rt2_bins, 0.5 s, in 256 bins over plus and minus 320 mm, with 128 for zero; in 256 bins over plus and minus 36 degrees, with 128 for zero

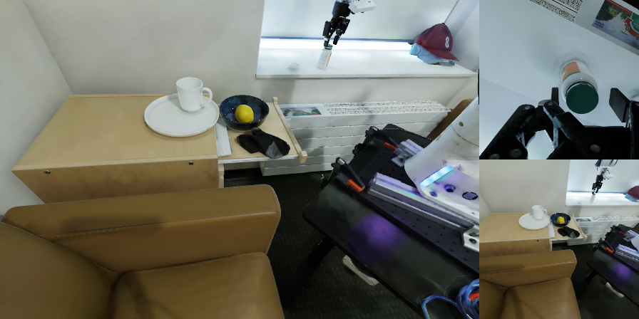R 591 -441 183, -1 0 -100, 18 98 -1, 59. Camera 109 626 509, 47 -50 -73, -68 -73 6

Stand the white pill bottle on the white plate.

0 128 128 128 128 128 129 254
